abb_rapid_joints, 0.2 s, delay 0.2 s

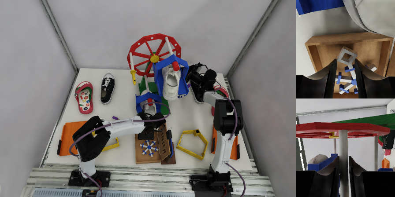R joints 2 127 86 52 -50 106, 550 -129 250, 59 80 11, -4 17 -98, 14. L joints -55 106 71 -46 -17 -54, 220 36 36, 33 4 -94, 3 -100 -3, 30. Camera -127 33 931, 57 0 -82, 3 -100 3
T_ROB_R: MoveAbsJ [1.9,127.3,85.7,51.9,-50.4,105.9], vmax, fine, tool0;
T_ROB_R: g_MoveTo 14.0;
T_ROB_L: MoveAbsJ [-55.1,106.4,70.5,-45.5,-17.5,-54.5], vmax, fine, tool0;
T_ROB_L: g_MoveTo 30.1;

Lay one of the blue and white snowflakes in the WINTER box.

T_ROB_R: g_MoveTo 0.0;
T_ROB_L: MoveAbsJ [-54.9,107.6,66.9,-40.2,-17.0,-54.0], vmax, fine, tool0;
T_ROB_L: g_MoveTo 0.0;
